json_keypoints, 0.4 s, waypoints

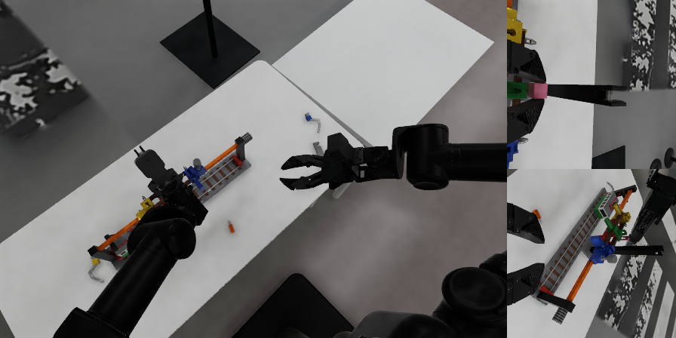R 412 -274 268, 65 50 -57, 61 -79 -1, 26. L 653 -23 234, 72 -2 -69, -4 -100 -2, 17. Camera 242 6 1053, 28 -27 -92, -69 -72 0
{"right": {"points": [333.7, -334.8, 336.2, 398.2, -256.2, 268.5, 426.1, -292.6, 268.3]}, "left": {"points": [566.4, -21.4, 317.2, 652.2, -41.7, 233.7, 653.6, -4.8, 234.3]}}

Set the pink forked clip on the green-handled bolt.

{"right": {"points": [333.6, -334.6, 336.1, 397.9, -255.6, 268.4, 426.4, -293.0, 268.2]}, "left": {"points": [567.3, -22.6, 315.2, 652.4, -34.1, 230.8, 653.3, -14.1, 231.3]}}
